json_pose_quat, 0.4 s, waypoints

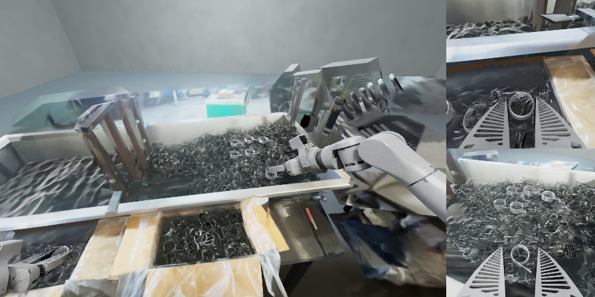R 638 -216 245, 62 31 -72, 44 -90 0, 65. L 334 572 128, 69 2 -72, 2 -100 -1, 52. Base. Camera 53 26 776, 81 -1 -59, -1 -100 0
{"right": {"position": [0.638, -0.216, 0.245], "rotation": [0.086, -0.903, -0.208, -0.365], "gripper": 0.065}, "left": {"position": [0.334, 0.572, 0.128], "rotation": [0.006, -0.928, -0.008, -0.373], "gripper": 0.052}, "base": [0.000, 0.000, 0.000]}

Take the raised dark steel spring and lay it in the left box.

{"right": {"position": [0.643, -0.215, 0.227], "rotation": [0.087, -0.905, -0.209, -0.361], "gripper": 0.066}, "left": {"rotation": [0.004, -0.929, -0.008, -0.370], "gripper": 0.067}, "base": [0.000, 0.000, -0.001]}
